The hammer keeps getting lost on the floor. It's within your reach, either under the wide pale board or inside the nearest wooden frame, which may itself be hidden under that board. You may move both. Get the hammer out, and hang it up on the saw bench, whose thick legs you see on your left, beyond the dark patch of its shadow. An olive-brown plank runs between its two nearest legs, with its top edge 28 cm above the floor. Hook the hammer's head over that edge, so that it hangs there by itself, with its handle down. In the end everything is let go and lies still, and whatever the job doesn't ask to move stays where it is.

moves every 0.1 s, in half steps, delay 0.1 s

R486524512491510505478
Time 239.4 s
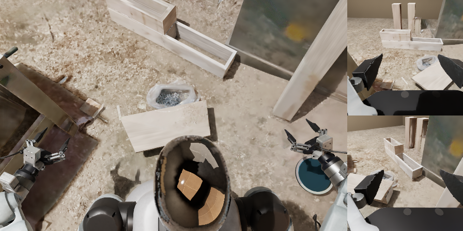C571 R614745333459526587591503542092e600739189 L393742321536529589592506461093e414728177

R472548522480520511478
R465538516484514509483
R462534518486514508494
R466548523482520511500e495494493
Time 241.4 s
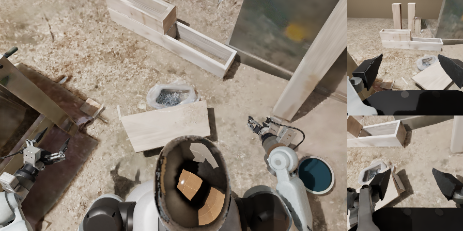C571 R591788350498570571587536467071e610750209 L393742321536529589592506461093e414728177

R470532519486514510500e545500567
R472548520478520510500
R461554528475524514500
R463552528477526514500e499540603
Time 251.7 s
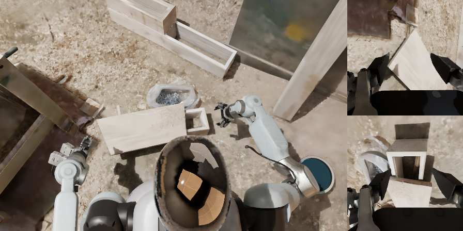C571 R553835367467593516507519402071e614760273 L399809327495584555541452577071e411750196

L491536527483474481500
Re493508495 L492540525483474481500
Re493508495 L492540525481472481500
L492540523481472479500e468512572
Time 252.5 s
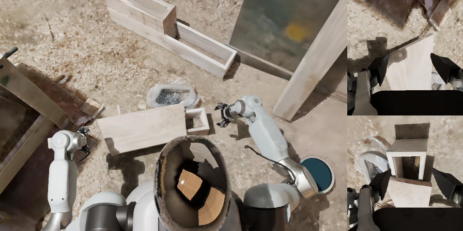C571 R553835367467593516507519402071e613761273 L397824336505595531495470595071e401760225

L492542523481472479500e460484566
L484544520481474483500
L492548521481476483500
L498554522483476483500e487496563
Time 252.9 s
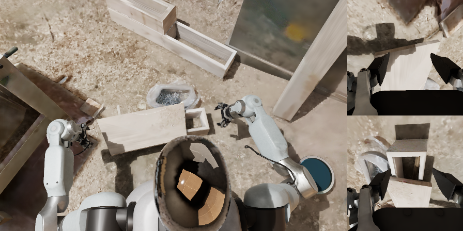C571 R553835367467593516507519402071e613761272 L396832341514597520474484595071e397760238

L499554520485478483500e482488556
L490536509489488492500
L495530507494494497500
L503530509
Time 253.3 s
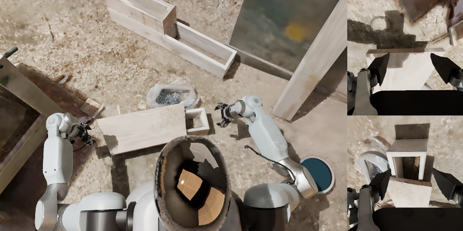C571 R553835367467593516507519402071e613761272 L396841344521597514462495592071e396760247

L505532507e496496513
L503526505498498498500e492492511
L498520502
L499516504
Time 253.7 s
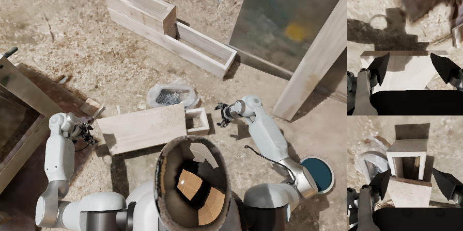C571 R553835367467593516507519402071e613761272 L397846345522597513461496592071e396760250

L503514505
L501512504
L501512504500498500500
L501512504
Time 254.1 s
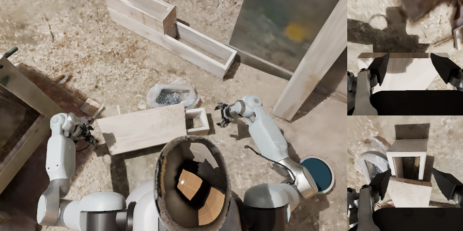C571 R553835367467593516507519402071e613761272 L397849346522597513460496592071e397760251

L502510502
L500504502
hold
hold
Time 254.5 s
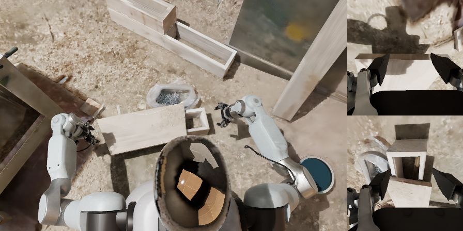C571 R553835367467593516507519402071e613761272 L397850347522597513460496591071e398761252

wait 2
L507520505
L514540513
L522544512
L518538511
L521522510
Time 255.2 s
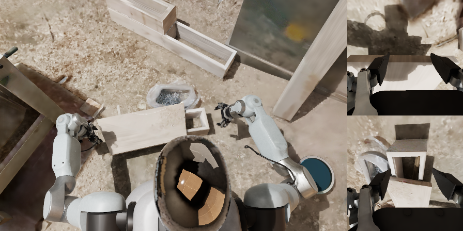C571 R553835367467593516507519402071e613761272 L400857349522597514460496592071e400763254

L523512506
L525504506
L533500508
L549500508
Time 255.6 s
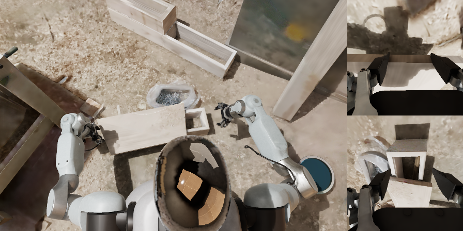C571 R553835367467593516507519402071e613761272 L402859350520597513459496591071e403764256

L567500511
L579500511499502494500
L579498513e513508508
L500500500500500500500
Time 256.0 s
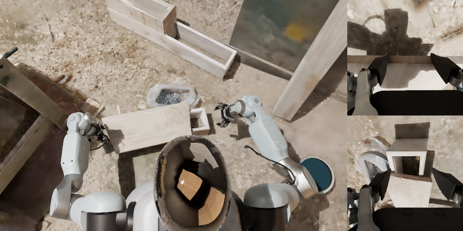C571 R553835367467593516507519402071e613761272 L409860351520597513459496591071e404766256

L500500500500500500500
L471502493
L496500497
L496500499
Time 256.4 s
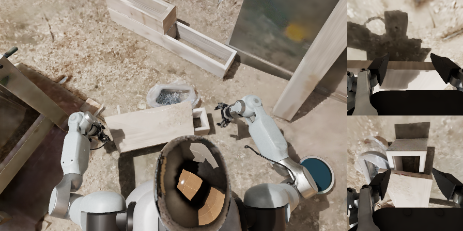C571 R553835367467593516507519402071e613761272 L409860351520597513458497591071e404765257

hold
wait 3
L510498502
L520496503500502498500
L530496505
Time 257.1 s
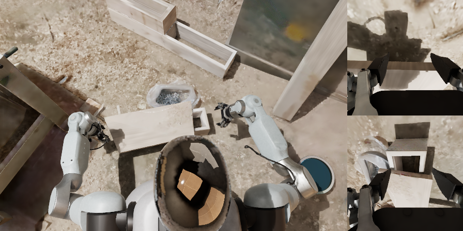C571 R553835367467593516507519402071e613761272 L409860351520597513458497591071e404765257

L530498505501502496500
L530498505
L530498505
L543498507
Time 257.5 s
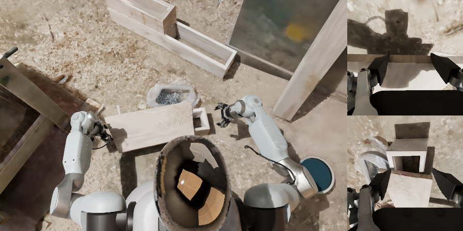C571 R553835367467593516507519402071e613761272 L413859352520597512459497591071e405766257

L555498509503504494500
L565498511503504494500
L555498509
L554498507e505502509
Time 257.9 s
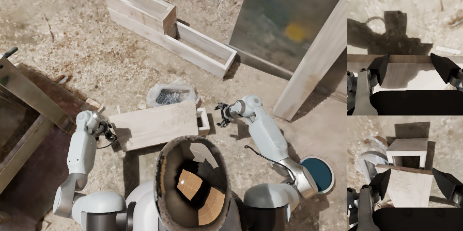C571 R553835367467593516507519402071e613761272 L419859353520597513459496591071e407767257

L559496508e507502509
L557496510
L551496511
L555496511
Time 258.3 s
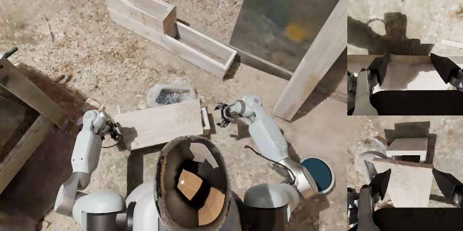C571 R553835367467593516507519402071e613761272 L426860354520597513459496591071e408768259

L561496510
L557496510
L555496509
L557496510
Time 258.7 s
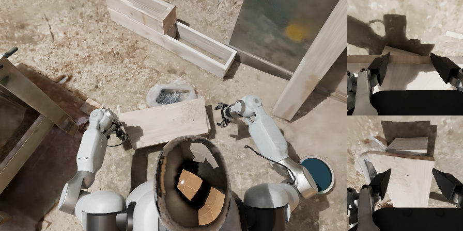C571 R553835367467593516507519402071e613761272 L433860355520597513459496591071e411769260

L559494510
L557494510
L555494509
L555494509
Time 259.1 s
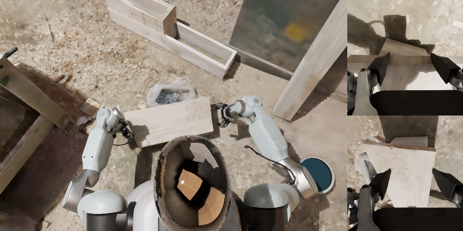C571 R553835367467593516507519402071e613761272 L440860357520597513459496591071e414771262

L557496510
L557496510
L553494509
L554496507
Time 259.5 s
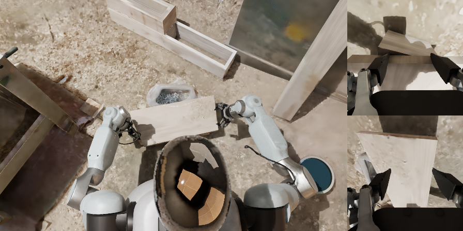C571 R553835367467593516507519402071e613761272 L447860358520597513459496591071e417772263

L557496510
L555494509
L551494509
L551496509e537512508
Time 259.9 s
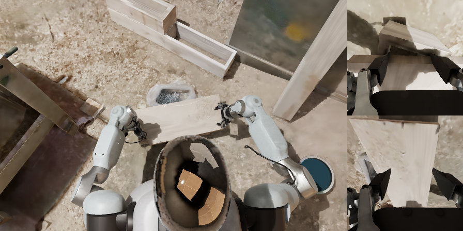C571 R553835367467593516507519402071e613761272 L455860359521597513459496591071e421773265

L553496509e539514509
L558494508
L552496507
L552496507
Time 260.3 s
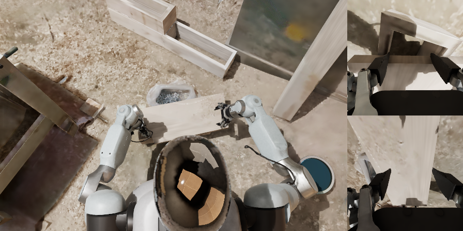C571 R553835367467593516507519402071e613761272 L462860361521597513459496591071e426775267

L554496507
L554494507
L552494507
L552496507
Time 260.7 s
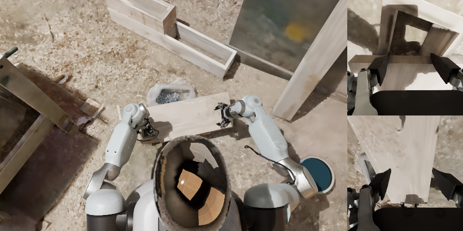C571 R553835367467593516507519402071e613761272 L469860362521597513459496591071e430776269

L552496507
L552496505
L500500500500500500500
L500500500
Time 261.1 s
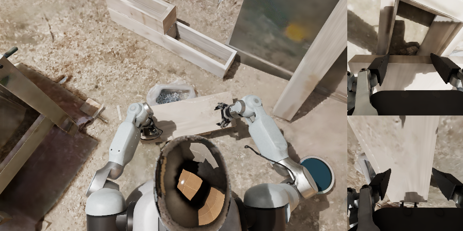C571 R553835367467593516507519402071e613761272 L473859363521597513459496591071e432776270

L486500502
L506500501
hold
hold
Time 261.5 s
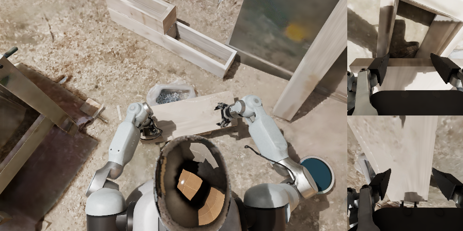C571 R553835367467593516507519402071e613761272 L473859363521597513459496591071e432776271

hold
L491500515505510507460
L484498532510522512460
L479494541512528512460
L477496541510530512463
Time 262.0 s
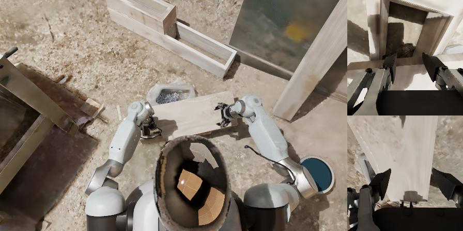C571 R553835367467593516507519402071e613761272 L471859367518597516469490595038e431775273

L475498538510530512474
L477496539510528512486
L480498535510526512500
L486498534510526512500
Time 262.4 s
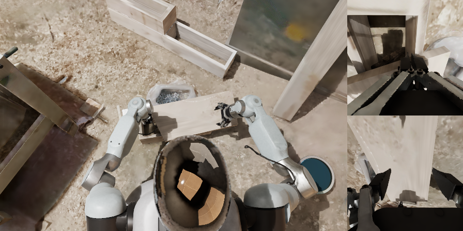C571 R553835367467593516507519402071e613761272 L467858375513597520491481598004e428772278

L497500528510524510500
L506500523509522510500
L515500519507522509500
L525498520509522508500
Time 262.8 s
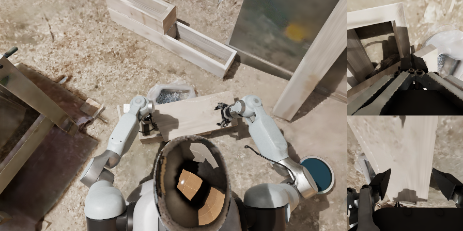C571 R553835367467593516507519402071e613761272 L466858381509597524508475596003e427770282

L533496522509522506500
L537496519507522505500
L541496521507524505500
L539498523509524506500e500488522
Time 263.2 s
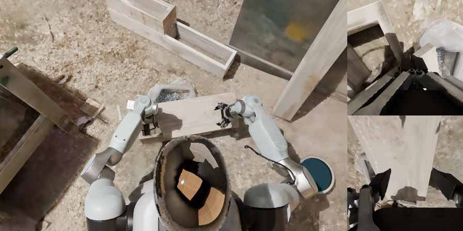C571 R553835367467593516507519402071e613761272 L468858385506596528524471593003e428769285

L536498526509524506500e500486524
L532498526509526506500
L530498527509526506500
L531498530509526508500
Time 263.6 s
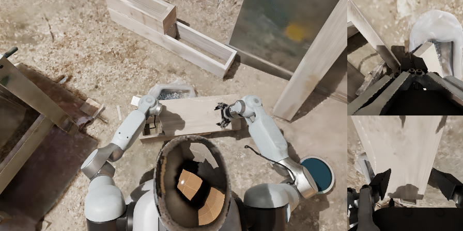C571 R553835367467593516507519402071e613761272 L472858391506594534540467585002e428767289

L532498528507524505500
L530498523508520503500
L526500517506516503500
L523500508502510502500
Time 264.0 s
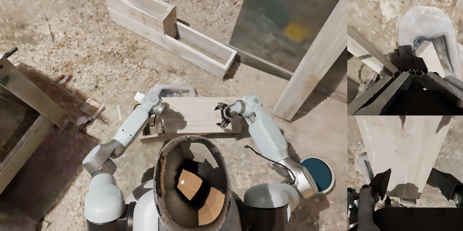C571 R553835367467593516507519402071e613761272 L475858396506592538553465577002e429765293

L521498506502508500500
L523498508504510501500e498490514
L523500510504512501500e497488516
L521500508502512500500
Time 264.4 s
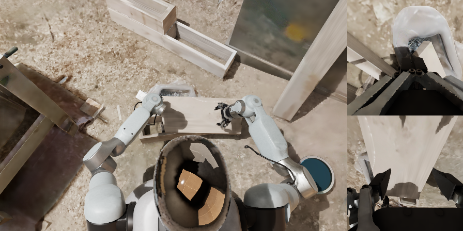C571 R553835367467593516507519402071e613761272 L476857399505592539558465573002e430764295

L521500508502512500500
L519500505502508500500
L518500501
L516500499
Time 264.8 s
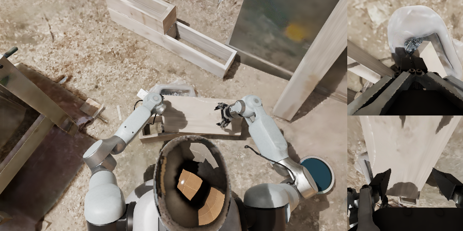C571 R553835367467593516507519402071e613761272 L477857400506591540563465570002e430762297

L517500497
L517500497
L517500497
L517500497
L517500497
L517500497
L523500510504512501500
L529500521508518503500
L530500525509520506500
